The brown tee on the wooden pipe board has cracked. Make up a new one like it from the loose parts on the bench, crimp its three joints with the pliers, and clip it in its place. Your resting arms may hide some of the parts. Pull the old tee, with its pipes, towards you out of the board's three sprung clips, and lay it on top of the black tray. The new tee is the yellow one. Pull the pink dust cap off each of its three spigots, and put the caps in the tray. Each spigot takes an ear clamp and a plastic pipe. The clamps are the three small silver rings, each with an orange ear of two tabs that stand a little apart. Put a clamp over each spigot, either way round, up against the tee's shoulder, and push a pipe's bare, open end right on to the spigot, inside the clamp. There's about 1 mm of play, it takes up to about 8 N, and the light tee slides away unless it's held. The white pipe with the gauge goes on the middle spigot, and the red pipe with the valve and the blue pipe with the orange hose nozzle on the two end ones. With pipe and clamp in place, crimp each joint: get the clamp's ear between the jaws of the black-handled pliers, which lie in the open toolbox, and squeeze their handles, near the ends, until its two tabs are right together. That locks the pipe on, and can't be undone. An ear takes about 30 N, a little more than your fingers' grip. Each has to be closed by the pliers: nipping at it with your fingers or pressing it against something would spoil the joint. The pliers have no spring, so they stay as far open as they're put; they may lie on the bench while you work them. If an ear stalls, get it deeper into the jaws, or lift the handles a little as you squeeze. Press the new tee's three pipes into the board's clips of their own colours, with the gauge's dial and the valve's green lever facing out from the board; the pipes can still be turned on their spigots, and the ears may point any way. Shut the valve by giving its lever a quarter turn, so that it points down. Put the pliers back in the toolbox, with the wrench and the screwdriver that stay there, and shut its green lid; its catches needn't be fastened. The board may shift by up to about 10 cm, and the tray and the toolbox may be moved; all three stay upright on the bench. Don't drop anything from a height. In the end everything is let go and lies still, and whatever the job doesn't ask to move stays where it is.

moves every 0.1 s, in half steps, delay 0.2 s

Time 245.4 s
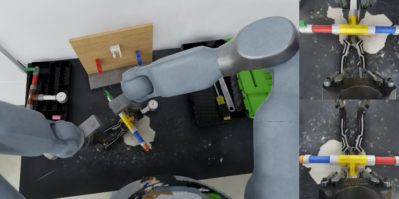C570 R481726310488599492440499580024e565601316 L458730291524595518561500420024e404574276

L500508506
L498504504
L498500504
hold
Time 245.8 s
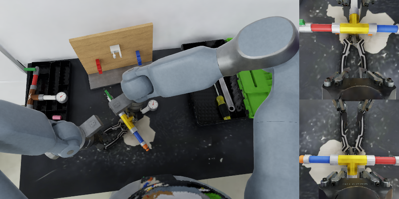C570 R481726310488599492440499580024e565601316 L458732292524595518561500420024e404576277

hold
L500500502500502500519
L500500502500502500519
L498500502500500500514
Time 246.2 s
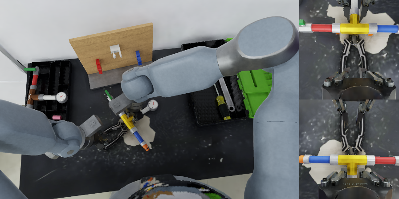C570 R481726310488599492440499580024e565601316 L458732292524595518560500420026e404576277

hold
hold
hold
hold
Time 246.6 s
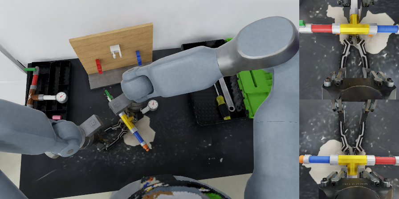C570 R481726310488599492440499580024e565601316 L458732292524595518560500420041e404576277

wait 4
L500500500502500500521
L500500500502500500521
L502500498500500500515
L502500496
L502500496
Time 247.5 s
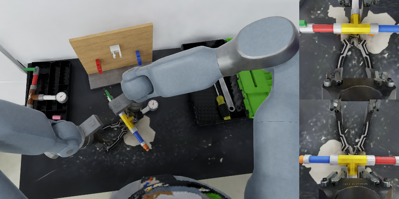C570 R481726310488599492440499580024e565601316 L457732293524595519560501420059e404576277

L502500496
L504500496
L502482498
L502462498
L504470500
L504488496
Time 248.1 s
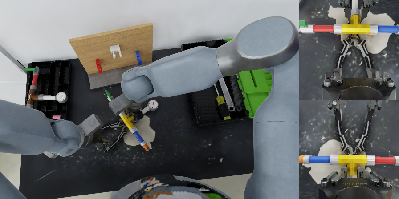C570 R481726310488599492440499580024e565601316 L457728293524595518560500420061e404574276

L502498494
L502500496
hold
hold
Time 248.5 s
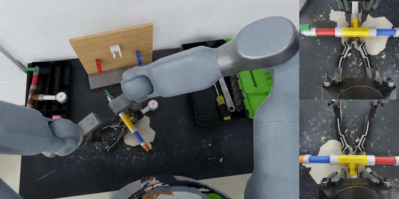C570 R481726310488599492440499580024e565600316 L457727293524595518560500420061e404571274

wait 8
R506476504500510498490 L500500500500502500540
R510450507500520498490 L500500500500502500540
R511458511500530498490 L500500502500500500531
R515484511500536498490e497458492 L498500502502500500512
R522500505498538496490e473438488
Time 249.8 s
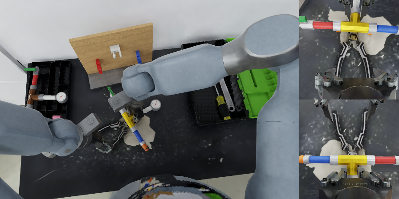C570 R482721311489599493448500586024e567597315 L458727293524595518560500420096e404571274

R525500514500536492490
R523500515502536494490
R523502513502538494490e477454487
R525500512500538494490e479458487
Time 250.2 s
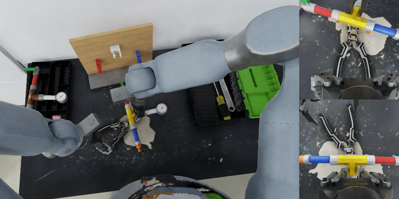C570 R486720313489599495478503598024e564588313 L458727293524595519559501420102e404571274

R523498513500536496490
R523500513502538496490
R523500509500540496490e491474491
R523500509500538496490e485468489
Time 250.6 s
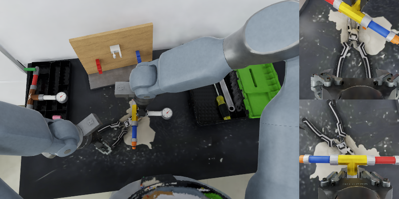C570 R491720315492600498507503600024e562582311 L457727293524595519559501420102e404571274

R523500515502538496490
R523500513502538498490
R523500509502538498490e497482492
R523500511502538498490e495480492
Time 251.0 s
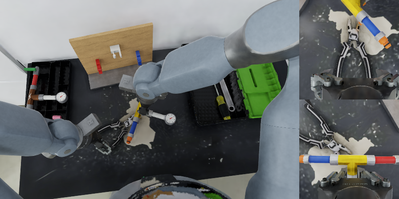C570 R495720317493600500535503594024e561579310 L457727293524595519559501420102e404571274

R523500513502538496490
R523500511502538498490
R523500513502538498490
R525500512502540498490 L498512500
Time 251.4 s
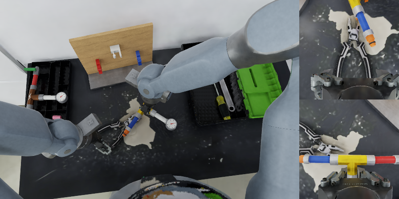C570 R499721319495600502560501580024e562577309 L457727293524595519559501420102e404572274

R523500511502538498490e542522507 L494524500
R516498507502522500490e550532509 L492518501
R500510498500510502490 L494506506
R496518496 L498500506
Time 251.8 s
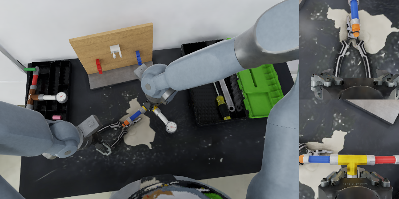C570 R503720321497600505577499564024e566578310 L457729292524595518559500419102e404573275

R500520500500502500490e517538511 L500500506
R500516502500504500490e525540510 L500500504
R498512500 L500500504
R498510500 L500500504
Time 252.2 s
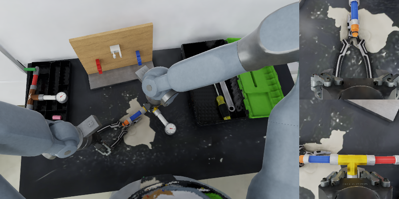C570 R503724321497600505579499562024e570584311 L457730292524595518559500420102e404574276

R500508504 L500500504
R500510502500504500490e518528505 L500500504
R500510502e522532505 L500500504
R498506500
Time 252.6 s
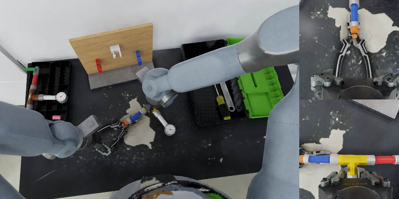C570 R503726321497600505580500560024e571588312 L457730292524595518559500420102e404574276

hold
R500498504
hold
hold
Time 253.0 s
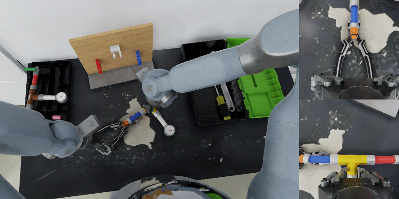C570 R503727321497600505580500559024e573591313 L457730293524595519560501420102e404574276

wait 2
R496502500 L500502500
R492504496502498502490 L498504500
R487504491 L498508500
R483502483 L498510500
R481500483e500526506 L500512500
R483500485e506530506 L500510500
R485502483 L500508500
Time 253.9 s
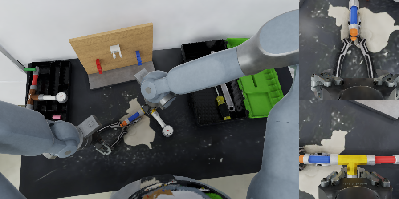C570 R500727320496600506580499560024e573593314 L457732293524595519560501420102e404576277

R491502489
R493502492 L500502500
R491502491e506522504 L500504500
R489500489e506528504 L500504500
